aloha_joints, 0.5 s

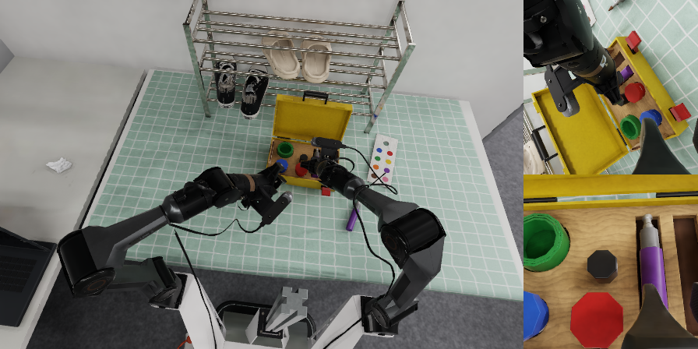R joints 33 107 -67 -46 28 72, 420 -115 90, 63 0 -78, -5 -100 -4, 28. L joints -49 72 -62 1 37 89, 240 23 245, 47 -54 -70, -45 53 -72, 32. Camera -117 40 910, 50 3 -87, 11 -99 3
[-0.848, 1.260, -1.081, 0.017, 0.650, 1.546, 0.32, 0.579, 1.869, -1.175, -0.799, 0.486, 1.264, 0.28]

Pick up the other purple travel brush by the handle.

[-0.848, 1.260, -1.081, 0.017, 0.650, 1.546, 0.32, 0.573, 1.592, -0.881, -0.773, 0.530, 1.377, 0.35]
